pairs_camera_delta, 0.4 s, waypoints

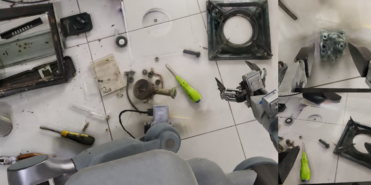R 267 -67 1271, -37 -60 70, 88 -48 6, 101. L 62 109 1459, -1 -7 100, 100 -1 1, 51. Camera 1474, 0 -17 -99

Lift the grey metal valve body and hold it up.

L: position x=+0 y=+0 z=+0 rotation rx=-0.2 ry=+0.0 rz=+0.3 grip=-51
